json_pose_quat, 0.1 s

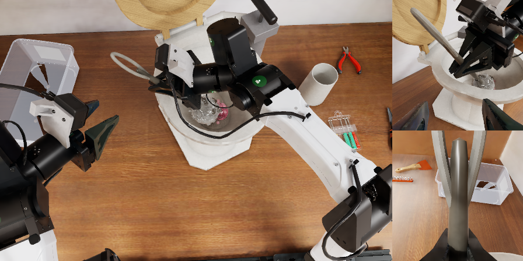R 364 114 317, 13 91 -38, 99 -10 11, 12. L 274 198 382, 72 -64 -27, -66 -75 1, 46. Camera 21 54 901, 38 -3 -92, -5 -100 1
{"right": {"position": [0.364, 0.114, 0.317], "rotation": [0.339, -0.596, -0.580, -0.440], "gripper": 0.012}, "left": {"position": [0.274, 0.198, 0.382], "rotation": [0.216, 0.748, -0.278, 0.563], "gripper": 0.046}}

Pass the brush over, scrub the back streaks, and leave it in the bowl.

{"right": {"position": [0.383, 0.128, 0.282], "rotation": [0.249, -0.610, -0.611, -0.438], "gripper": 0.000}, "left": {"rotation": [0.216, 0.747, -0.278, 0.563], "gripper": 0.047}}
